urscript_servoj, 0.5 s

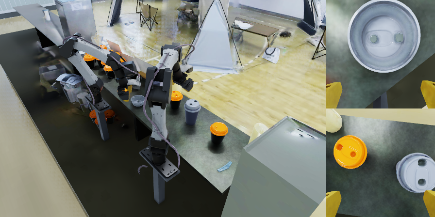R joints 37 87 88 -70 12 27, 288 -136 216, 39 4 -92, 13 -99 1, 93. L joints -44 64 36 -49 0 -2, 150 168 58, 18 -16 -97, -67 -74 0, 93. Camera -426 -849 852, 51 60 -62, 77 -64 0
servoj([0.6451, 1.5230, 1.5294, -1.2262, 0.2089, 0.4722]) # right
rq_move(2) # right
servoj([-0.7687, 1.1140, 0.6314, -0.8479, -0.0018, -0.0281]) # left
rq_move(2) # left

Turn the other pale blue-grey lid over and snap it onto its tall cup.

rq_move(1) # right
servoj([-0.7780, 1.2778, 0.6240, -0.6613, -0.0006, -0.0464]) # left
rq_move(0) # left
